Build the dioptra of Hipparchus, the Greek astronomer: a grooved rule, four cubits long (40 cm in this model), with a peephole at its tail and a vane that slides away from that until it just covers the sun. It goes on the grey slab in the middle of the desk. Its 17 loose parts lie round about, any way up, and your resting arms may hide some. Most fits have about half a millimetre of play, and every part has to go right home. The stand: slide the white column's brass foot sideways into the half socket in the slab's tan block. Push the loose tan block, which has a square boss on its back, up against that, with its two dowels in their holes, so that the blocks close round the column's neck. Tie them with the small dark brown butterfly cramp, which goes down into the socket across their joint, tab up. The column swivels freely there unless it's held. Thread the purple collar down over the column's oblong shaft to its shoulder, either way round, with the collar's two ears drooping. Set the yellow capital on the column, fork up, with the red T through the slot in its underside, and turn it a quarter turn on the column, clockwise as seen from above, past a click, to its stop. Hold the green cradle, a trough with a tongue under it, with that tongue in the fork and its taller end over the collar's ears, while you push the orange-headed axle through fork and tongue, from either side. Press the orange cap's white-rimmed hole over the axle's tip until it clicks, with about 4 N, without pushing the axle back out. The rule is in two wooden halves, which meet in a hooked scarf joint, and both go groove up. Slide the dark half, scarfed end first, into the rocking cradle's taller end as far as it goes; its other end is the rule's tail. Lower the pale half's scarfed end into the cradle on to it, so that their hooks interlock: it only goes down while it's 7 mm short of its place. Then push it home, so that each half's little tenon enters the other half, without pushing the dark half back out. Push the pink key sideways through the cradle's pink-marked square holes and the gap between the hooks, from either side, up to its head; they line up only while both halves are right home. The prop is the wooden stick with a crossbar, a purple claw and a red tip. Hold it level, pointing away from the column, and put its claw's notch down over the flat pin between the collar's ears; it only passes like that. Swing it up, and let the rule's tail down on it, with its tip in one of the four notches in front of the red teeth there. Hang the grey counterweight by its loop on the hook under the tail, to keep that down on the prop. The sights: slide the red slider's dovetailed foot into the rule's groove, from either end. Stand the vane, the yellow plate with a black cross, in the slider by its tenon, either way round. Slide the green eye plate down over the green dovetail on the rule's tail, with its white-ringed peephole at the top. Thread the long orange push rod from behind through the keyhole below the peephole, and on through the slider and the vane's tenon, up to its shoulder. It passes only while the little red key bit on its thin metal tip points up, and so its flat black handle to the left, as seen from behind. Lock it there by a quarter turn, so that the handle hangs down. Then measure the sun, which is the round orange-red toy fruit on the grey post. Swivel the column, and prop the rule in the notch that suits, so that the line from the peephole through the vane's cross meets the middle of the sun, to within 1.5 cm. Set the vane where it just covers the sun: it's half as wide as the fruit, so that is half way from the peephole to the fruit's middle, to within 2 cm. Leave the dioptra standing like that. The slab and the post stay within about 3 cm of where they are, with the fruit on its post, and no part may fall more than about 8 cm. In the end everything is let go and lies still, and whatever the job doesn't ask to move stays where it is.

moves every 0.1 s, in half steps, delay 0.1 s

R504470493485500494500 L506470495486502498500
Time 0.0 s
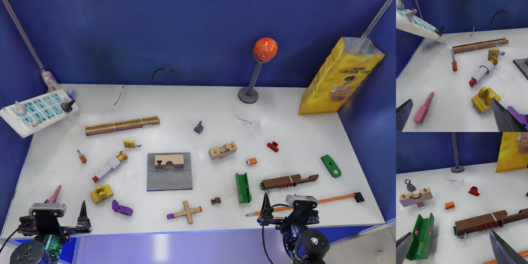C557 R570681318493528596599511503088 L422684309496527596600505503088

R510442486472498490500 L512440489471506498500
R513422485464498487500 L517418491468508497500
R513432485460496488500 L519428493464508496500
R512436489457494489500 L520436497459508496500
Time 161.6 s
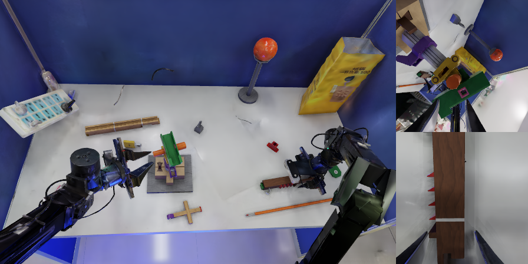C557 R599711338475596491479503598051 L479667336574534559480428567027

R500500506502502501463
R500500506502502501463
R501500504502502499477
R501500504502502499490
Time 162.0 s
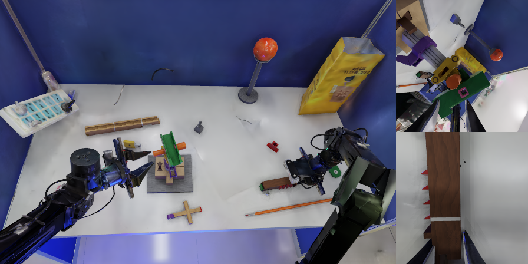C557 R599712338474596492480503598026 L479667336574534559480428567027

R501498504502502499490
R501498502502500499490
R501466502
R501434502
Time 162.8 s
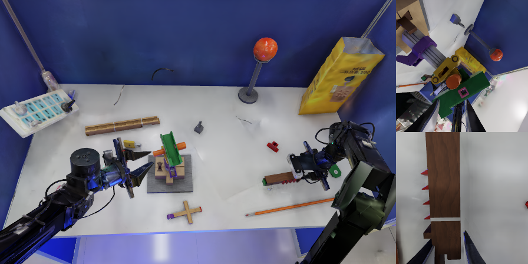C557 R599704340475597494480501598026 L479667336574534559480428567027

R498500493
R499500496
hold
hold
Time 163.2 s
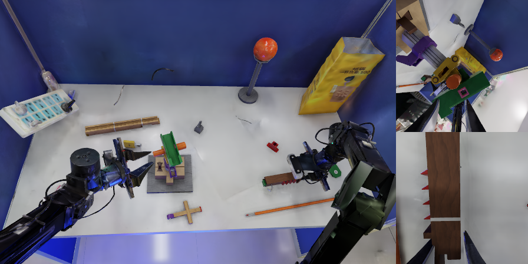C557 R599704339475597493480502598026 L479667336574534559480428567027

hold
hold
R458490517515490506490 L515496463515510521511
R413482535531482513490 L533492424529520542511
R379468543544474521490 L534498412538528555508
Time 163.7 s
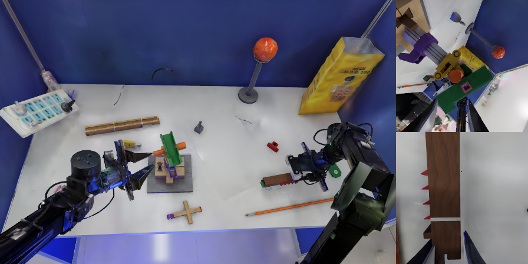C557 R592703340472596498475495597026 L482665329574536557492421560037

R377464543548472522490 L525510422539526559500
R380462531545472524490 L527514443539526559500
R380458525545470524490 L534512456539530559500
R380454512544468528490 L541506475541530558500
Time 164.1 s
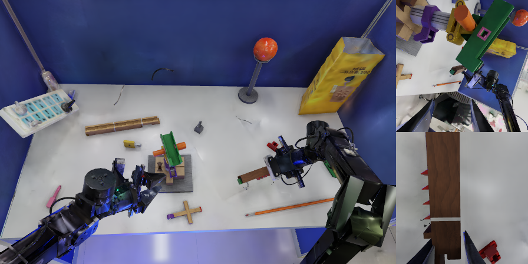C557 R569697344458590515461467586026 L490666315571547552531412537039

R378452504544466528490 L546506484544532557500
R380450490541466529490 L548506485544532557500
R380446481541464531490 L549504483542534554500
R386444468540464533490 L548502479542536554500
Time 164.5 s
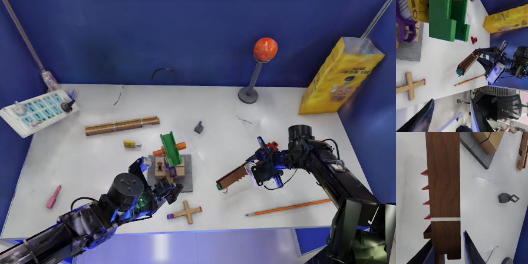C557 R547690341440577524452442566026 L500666311566556550564423503039

R391442459540462533490 L547504476544536555500
R396442448540460535490 L546502472545536553500
R399442439538458534490 L544500471545536553500
R409442427536458534490 L523500486530522534500
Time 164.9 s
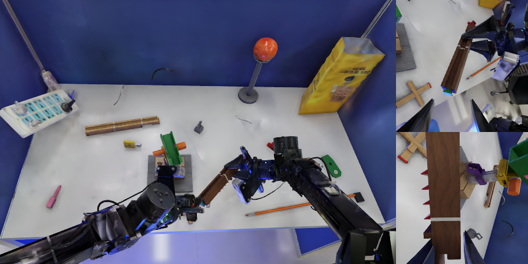C557 R528682330422559521452422539026 L510666305560562550580450466039

R416442419535456535490 L502504501514508517500
R448458449524472526490 L491504508504498507500
R478474483514488515490 L494502507
R495486503507498506490 L496502507
